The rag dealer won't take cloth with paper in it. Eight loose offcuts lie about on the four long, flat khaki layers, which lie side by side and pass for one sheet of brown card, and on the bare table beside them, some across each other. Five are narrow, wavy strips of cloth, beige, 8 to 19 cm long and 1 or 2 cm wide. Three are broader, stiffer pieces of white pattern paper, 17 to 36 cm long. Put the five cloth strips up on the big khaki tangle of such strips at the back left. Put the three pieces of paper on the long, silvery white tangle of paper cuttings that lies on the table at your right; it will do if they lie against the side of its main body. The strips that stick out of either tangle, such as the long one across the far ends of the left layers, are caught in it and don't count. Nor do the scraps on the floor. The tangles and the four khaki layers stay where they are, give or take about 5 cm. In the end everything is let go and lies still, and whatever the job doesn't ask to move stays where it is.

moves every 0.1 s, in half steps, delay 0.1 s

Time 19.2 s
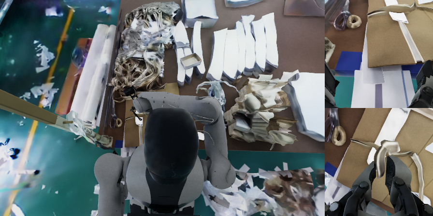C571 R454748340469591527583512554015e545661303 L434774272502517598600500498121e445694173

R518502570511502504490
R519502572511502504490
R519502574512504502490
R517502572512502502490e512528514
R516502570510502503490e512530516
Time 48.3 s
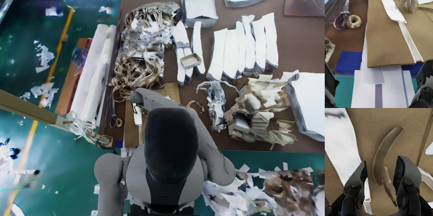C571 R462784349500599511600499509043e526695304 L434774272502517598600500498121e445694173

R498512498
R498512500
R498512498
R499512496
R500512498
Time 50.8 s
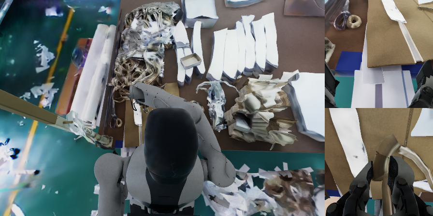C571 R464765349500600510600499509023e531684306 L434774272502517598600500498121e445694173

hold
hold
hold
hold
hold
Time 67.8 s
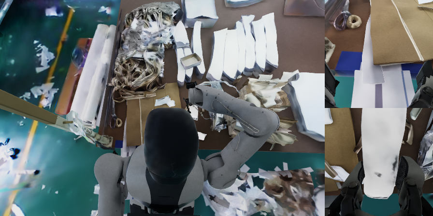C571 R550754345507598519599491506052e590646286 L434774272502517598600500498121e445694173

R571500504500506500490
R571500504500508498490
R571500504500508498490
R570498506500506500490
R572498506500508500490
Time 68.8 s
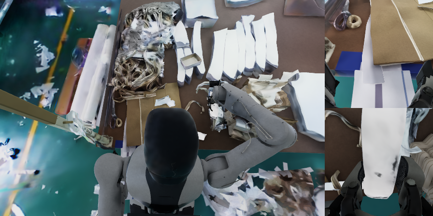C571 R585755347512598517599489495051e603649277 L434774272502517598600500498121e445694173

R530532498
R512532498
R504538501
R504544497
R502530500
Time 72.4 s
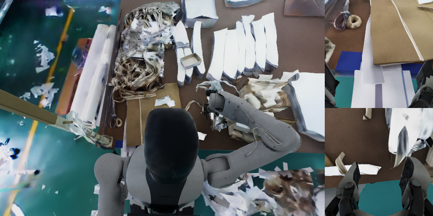C571 R575758329508599506599493490065e607650272 L434774272502517598600500498121e445694173

R456524448495502505495
R458524448494502503500e491498509
R458524446492500503495e482492515
R460524447492500501500
R460524445492502501500
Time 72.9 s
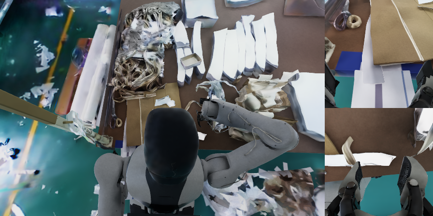C571 R564763316505600501599495488059e606650275 L434774272502517598600500498121e445694173

R458524446492502503500
R458524446494500503495e469488523
R458524446494500503495e457480526
R466524446494500499494
R462524447492500501500
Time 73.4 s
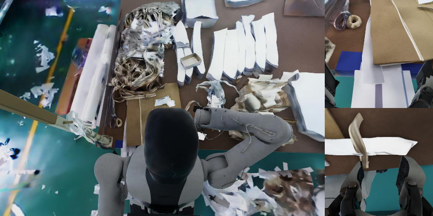C571 R553769304502600496599497486053e601650280 L434774272502517598600500498121e445694173

R460526445492500503495e461498534
R462528447492502503500e451494536
R483518468
R486520474
R482524474496500501500
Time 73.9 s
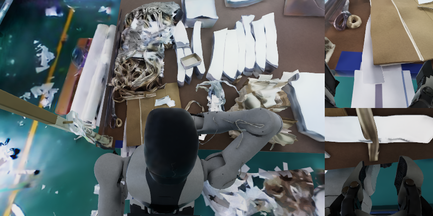C571 R545775294500600492599499485048e594651287 L434774272502517598600500498121e445694173

R481526468494500501500e468508529
R487518482e470502518
R496516486
R496518488498500500500
R496516488
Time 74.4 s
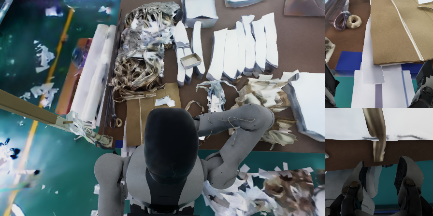C571 R541780289499600490599499485048e589653293 L434774272502517598600500498121e445694173

R497514492496500501500
R497512494
R497512494
R497512494
R497510494
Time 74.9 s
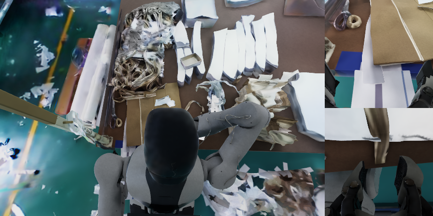C571 R540783288499599488599500485048e587656296 L434774272502517598600500498121e445694173

R500506498
hold
hold
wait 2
R502506498498502500500
R501510496
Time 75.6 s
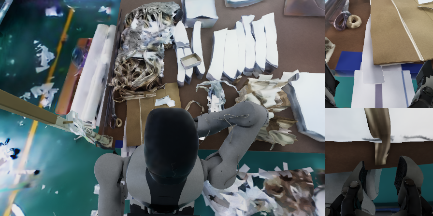C571 R540784287499599488599500485048e587657297 L434774272502517598600500498121e445694173

R501512496
R502512498
R502512500
R502512500
R502512500
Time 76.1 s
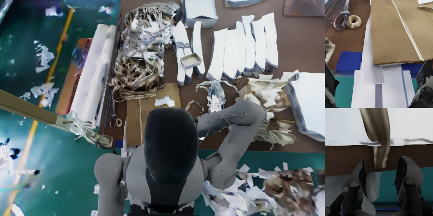C571 R540787287498599487599500484048e586659298 L434774272502517598600500498121e445694173

R500514500
R500512500
R502512500
R502512500
R500510500
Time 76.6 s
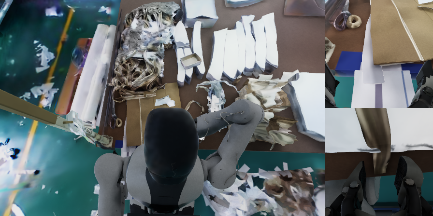C571 R540790287498599487599500484048e586662300 L434774272502517598600500498121e445694173

R500508500
R500508500
R500508500
R500500500
hold
R500498500
R502496500
hold
R500496500500500500460
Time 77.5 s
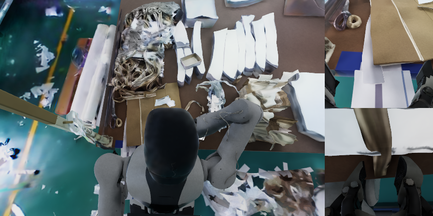C571 R540791287498599487599500484047e585662301 L434774272502517598600500498121e445694173

R500496500500500500460
R502496500500500500466
R500498500500500500485
R500498500500500500485
R500498500500500500485
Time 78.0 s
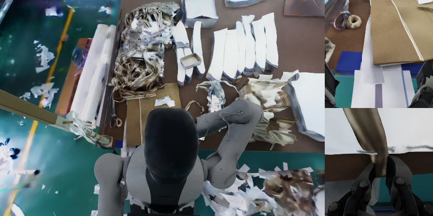C571 R540791287498599487599500484016e585662300 L434774272502517598600500498121e445694173

R501490504
R499482506
R498462514
R497446519
R496436527
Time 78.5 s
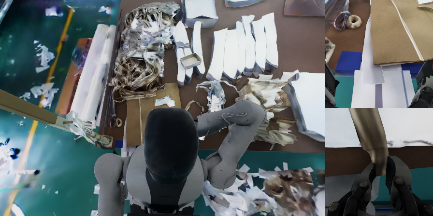C571 R540785288499599486599499485016e587658297 L434774272502517598600500498121e445694173

R496434527
R497458519
R497486510
hold
hold
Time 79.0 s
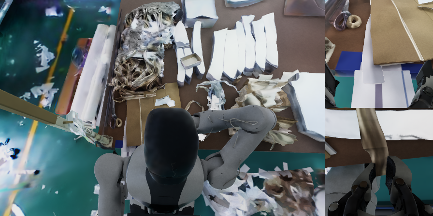C571 R540776292498599488599500484016e589650290 L434774272502517598600500498121e445694173

hold
R488480518506498501490
R477460538510496501490
R465438564518494501490
R459426577522492501490e466446461
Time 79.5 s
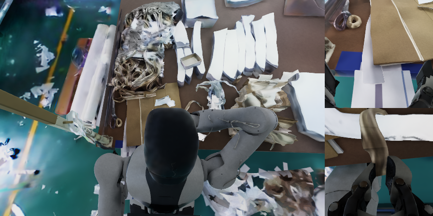C571 R537770296498600492599501486016e588647288 L434774272502517598600500498121e445694173

R455420581525490502490e459444457
R458420583526490500490
R456420583526490500490
R455420581525490502490
R458424575523490503490e465468467
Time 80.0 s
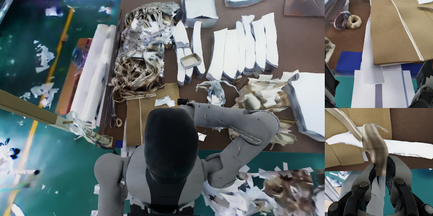C571 R526751315497599511600504494016e581637279 L434774272502517598600500498121e445694173

R462430570522492501490e459468468
R469444565520492499490
R468454557516494500490
R468464555514494500490
R466468558514494500490e462492500
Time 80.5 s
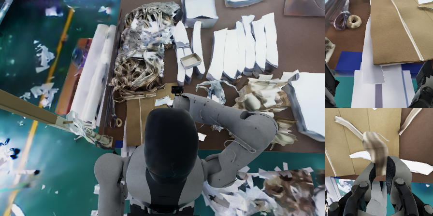C571 R518736332494596527600506502016e574633275 L434774272502517598600500498121e445694173

R464478560514494502490e461496508
R469484561514494500490
R467494561514494500490
R465498562512494500490
R463502562512494500490
